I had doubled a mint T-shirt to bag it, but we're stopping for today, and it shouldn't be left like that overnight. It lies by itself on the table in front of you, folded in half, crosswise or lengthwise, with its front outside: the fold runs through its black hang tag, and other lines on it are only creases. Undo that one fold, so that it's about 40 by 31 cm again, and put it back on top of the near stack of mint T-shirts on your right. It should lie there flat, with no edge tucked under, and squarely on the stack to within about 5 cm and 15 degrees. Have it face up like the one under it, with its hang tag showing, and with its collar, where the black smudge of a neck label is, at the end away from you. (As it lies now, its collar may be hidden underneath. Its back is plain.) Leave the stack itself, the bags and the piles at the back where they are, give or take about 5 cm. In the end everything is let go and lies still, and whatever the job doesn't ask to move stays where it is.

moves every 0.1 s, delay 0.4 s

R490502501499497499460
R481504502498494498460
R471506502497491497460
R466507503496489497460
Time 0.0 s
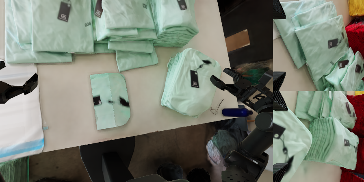C568 R658620300465559572590500543106e676612185 L441651291529556577594498467105e451630167

R463507503496488497461
R477504502497493498471e507484509
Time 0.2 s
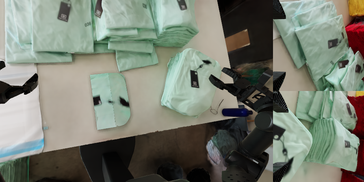C568 R654621301463561570588500547087e676611186 L441651291529556577594498467105e451630167

R477504499496494497484e506483511
R473505498495494495494
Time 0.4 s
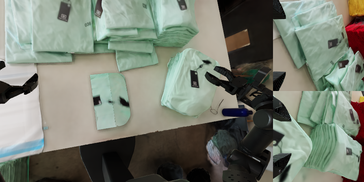C568 R647622301459564565584499554060e677609189 L441651291529556577594498467105e451630167

R464506497494492495500
R474503499497494497500
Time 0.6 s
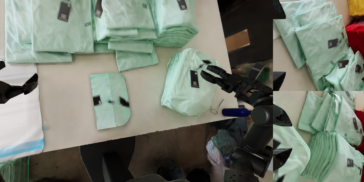C568 R641624301456566561581500559037e679606191 L441651291529556577594498467105e451630167

R476502496496497496500
R471505490493499494500e491493529
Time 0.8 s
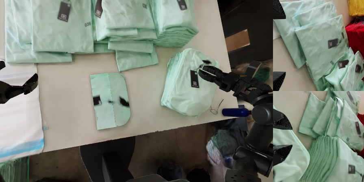C568 R636625301456570556578500562033e679603195 L441651291529556577594498467105e451630167

R463502488492498494500e496476531
R477499493495499496500
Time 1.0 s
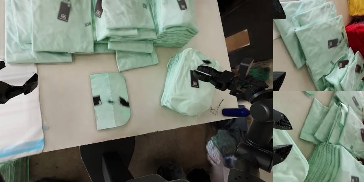C568 R630626300455572552575500566032e678602199 L441651291529556577594498467105e451630167

R483499493494502494500
R475503486492503493500
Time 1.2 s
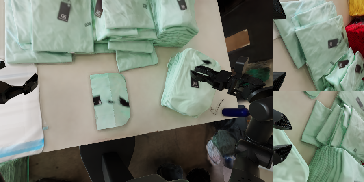C568 R624628298458577547575501566032e677600204 L441651291529556577594498467105e451630167

R472503484490503492500
R480502489492502493500e493472522
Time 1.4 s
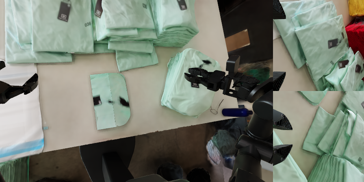C568 R618628296459580544574501567032e677596209 L441651291529556577594498467105e451630167

R478504488492503494500e493471519
R477506486493505493500
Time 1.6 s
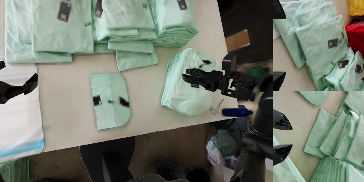C568 R613629293463584540575502566032e676591213 L441651291529556577594498467105e451630167

R475510483492504493500
R481508488494502496500
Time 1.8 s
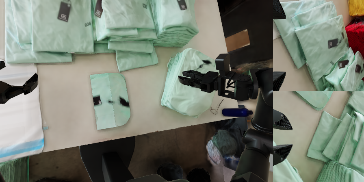C568 R608630290467588535576503565032e674586218 L441651291529556577594498467105e451630167

R481510489495503497500
R477512486495505497500
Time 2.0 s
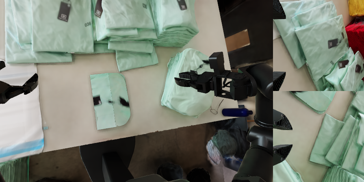C568 R603631287472591532579503561032e673581222 L441651291529556577594498467105e451630167

R472516480494505497500
R481511486496503498500
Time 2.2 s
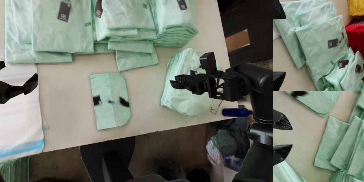C568 R598633284475593527580504560032e671579225 L441651291529556577594498467105e451630167

R482514486497503499500e495499505
R478517485497507500500e496501504
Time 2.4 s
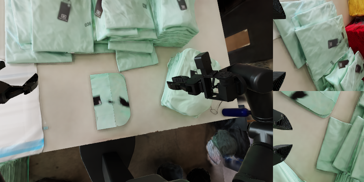C568 R594635281478594525582504556032e669579227 L441651291529556577594498467105e451630167

R475521481496506500500
R483515486497504500500
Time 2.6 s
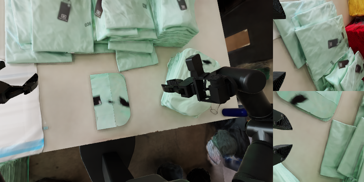C568 R589637278480596522584505554032e667579228 L441651291529556577594498467105e451630167

R484518485498505501500
R481522484499508503500
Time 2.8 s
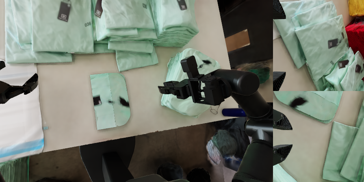C568 R585641276481596522587506549032e666580229 L441651291529556577594498467105e451630167

R478527479498507503500
R485520484498505502500e497506501
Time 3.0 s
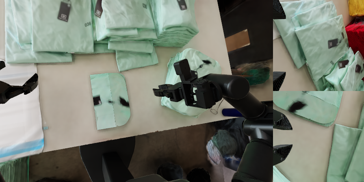C568 R581644273482596520589507546032e665581230 L441651291529556577594498467105e451630167

R485520485499505502500e497506501
R483522486500508502500
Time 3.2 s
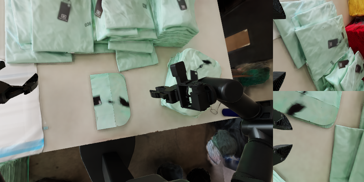C568 R577648271481596522591509540032e665584230 L441651291529556577594498467105e451630167

R480526480498508503500
R485520483498505502500
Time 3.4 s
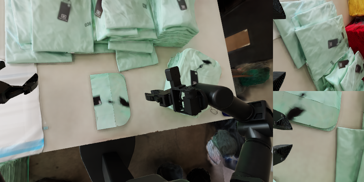C568 R573652267480596520593512536032e664586230 L441651291529556577594498467105e451630167

R488516486499504501500
R488515489500504502500
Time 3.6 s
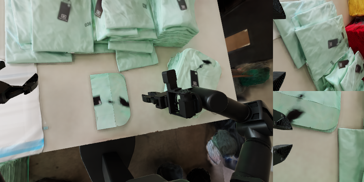C568 R570656266480595523595513530032e663589230 L441651291529556577594498467105e451630167

R489515488499504502500
R492512490499503501500e495504502
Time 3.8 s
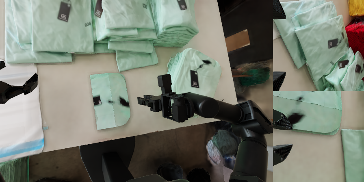C568 R567661262479595523595515526032e662592230 L441651291529556577594498467105e451630167

R493509492499502501500e496501503
R495506495500502501500
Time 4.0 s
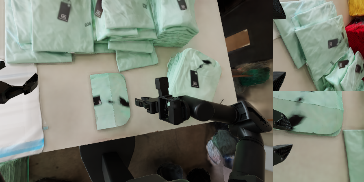C568 R564663261479595524596516523032e661595230 L441651291529556577594498467105e451630167

R495505496
R495506494499501500500
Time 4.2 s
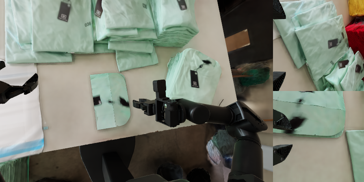C568 R562666259479595524597517520032e660596230 L441651291529556577594498467105e451630167

R496506495499502500500
R496506496
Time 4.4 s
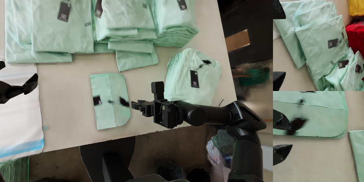C568 R561667258478594525597518518032e660597230 L441651291529556577594498467105e451630167

R497505496500501501500e498497503
R498503498e499495503
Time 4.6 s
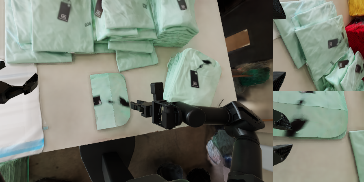C568 R560668257478595524597518517032e659598230 L441651291529556577594498467105e451630167

hold
hold
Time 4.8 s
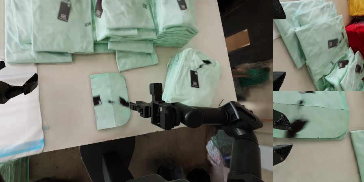C568 R560669257478595524597518516032e658599231 L441651291529556577594498467105e451630167

hold
R500503501
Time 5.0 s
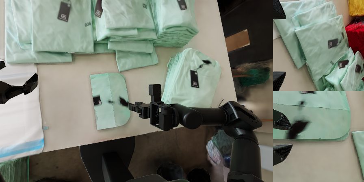C568 R559670256478594524597519516032e658598231 L441651291529556577594498467105e451630167

R500506500
R501513499
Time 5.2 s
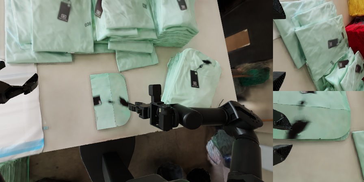C568 R559670256478594524597519516032e658598231 L441651291529556577594498467105e451630167

R501517498
R501517497
R500513498
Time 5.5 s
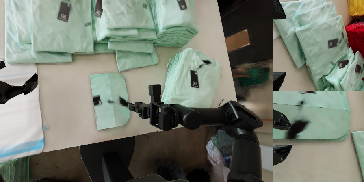C568 R559671256478594525597519516032e658598231 L441651291529556577594498467105e451630167

R500511498499500499500
R500510499
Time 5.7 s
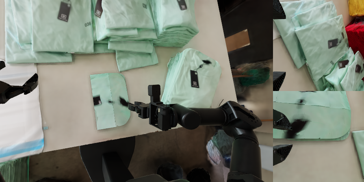C568 R559674256478594525597519516032e658599231 L441651291529556577594498467105e451630167

R500509499
R500508498
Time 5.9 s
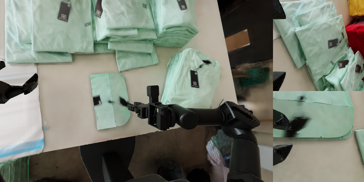C568 R559676256478594525597519516032e657600230 L441651291529556577594498467105e451630167

R500508498
R500507498
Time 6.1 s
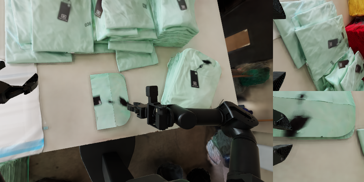C568 R559678256478594525597518516032e657601230 L441651291529556577594498467105e451630167

R500505499500499500468
R500502499500499500468
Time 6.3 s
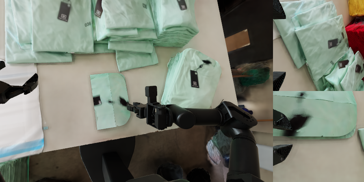C568 R559679256478594525597518516032e657601230 L441651291529556577594498467105e451630167

R501501499500500499477
R501501499500500499491
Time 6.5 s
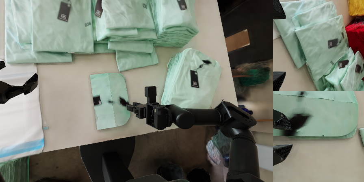C568 R559681256478594525597518516032e657602230 L441651291529556577594498467105e451630167

R500501499499500500491
R500501500500500500491
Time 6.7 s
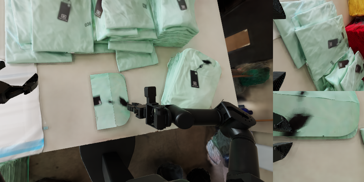C568 R559681256478594525597519516009e657602230 L441651291529556577594498467105e451630167

hold
hold
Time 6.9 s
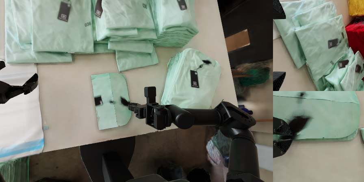C568 R559681256479594525597518516009e657602230 L441651291529556577594498467105e451630167

hold
hold
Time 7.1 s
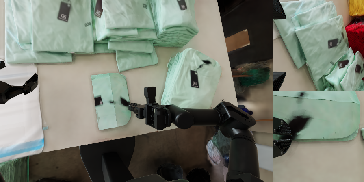C568 R559681256478594525597518516009e656602230 L441651291529556577594498467105e451630167

R497493498499501504491
R495485497498501507491
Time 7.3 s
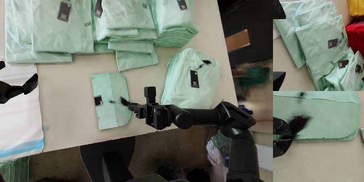C568 R559681256478594525597518516009e656602230 L441651291529556577594498467105e451630167

R492469498498503513491
R489457500499505517491
R489452501499506518491
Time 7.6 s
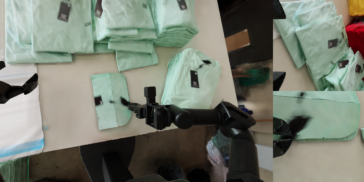C568 R559681255477594524597520516009e657602230 L441651291529556577594498467105e451630167

R488452499499506519491
R489451500499506519491e521494478
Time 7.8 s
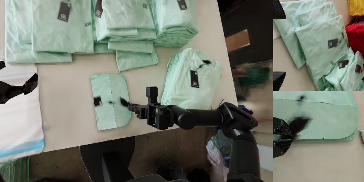C568 R557675254469592522595528514009e661600228 L441651291529556577594498467105e451630167

R490452499499505519491e519495478
R494471501500503511491
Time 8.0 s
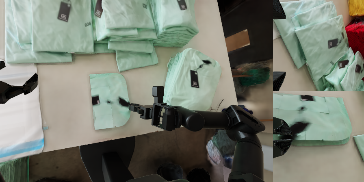C568 R554666254458588523591541509009e665598224 L441651291529556577594498467105e451630167

R500491501
hold
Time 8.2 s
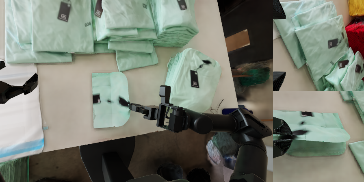C568 R552656254447582524585553505009e670596220 L441651291529556577594498467105e451630167

hold
hold
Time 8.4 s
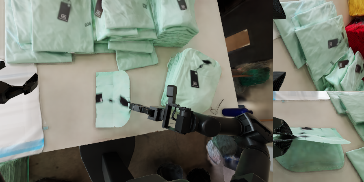C568 R551649254440576525579561503009e672595217 L441651291529556577594498467105e451630167

hold
hold
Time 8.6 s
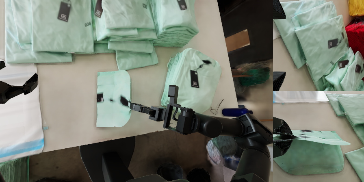C568 R551649254440576525579561503009e672595217 L441651291529556577594498467105e451630167

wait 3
R509497499500499501491
R518494499499498503491
R528490500500497503491
R533488501501497503491
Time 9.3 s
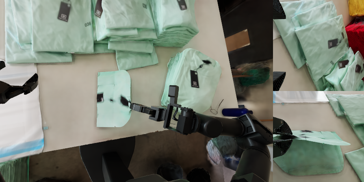C568 R551649254440576525579561503009e673595216 L441651291529556577594498467105e451630167

R536487502501497504491
R525492503
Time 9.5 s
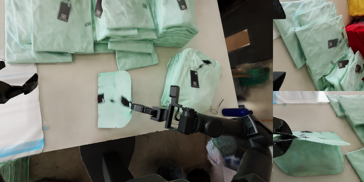C568 R554648252438575523577563503009e676592213 L441651291529556577594498467105e451630167

R526493504500499502491
R529489499499496504491
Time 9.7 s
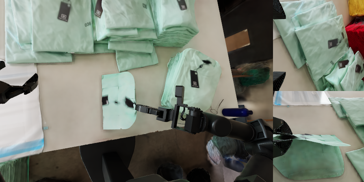C568 R560645252435573521575565506009e680587207 L441651291529556577594498467105e451630167

R537488503500497503491
R526491504
